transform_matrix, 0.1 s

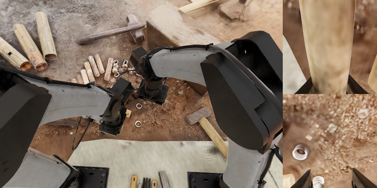R 290 -10 80, -2 -1 -100, -30 -95 1, 45. L 190 126 49, -2 2 -100, 97 -26 -3, 30. Camera 43 13 646, 44 3 -90, 5 -100 -2
right matrix: 0.954 -0.299 -0.024 0.290 -0.300 -0.954 -0.007 -0.010 -0.020 0.013 -1.000 0.080; gripper: 0.045
left matrix: 0.259 0.966 -0.023 0.190 0.966 -0.259 0.016 0.126 0.009 -0.027 -1.000 0.049; gripper: 0.030

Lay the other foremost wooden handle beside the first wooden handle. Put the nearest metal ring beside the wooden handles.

right matrix: 0.959 -0.282 -0.007 0.292 -0.282 -0.959 0.002 -0.032 -0.007 0.000 -1.000 0.096; gripper: 0.046
left matrix: 0.247 0.969 -0.012 0.195 0.969 -0.247 0.005 0.120 0.002 -0.013 -1.000 0.038; gripper: 0.000
